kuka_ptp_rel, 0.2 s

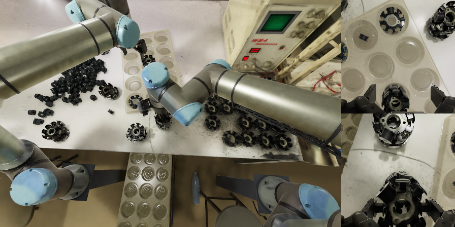R joints 137 -69 95 -116 -90 116, 316 55 124, 0 0 -100, 93 37 0, 86. L joints 55 -68 82 -104 -90 -20, 600 218 203, 0 0 -100, 24 97 0, 87. Camera 83 -1 745, 37 3 -93, 6 -100 -1

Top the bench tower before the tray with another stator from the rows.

R: PTP_REL {A1 -0.11, A2 0.34, A3 0.57, A4 -0.92, A5 0.00, A6 -0.10}
R: GRIP(45.7)
L: GRIP(87.6)
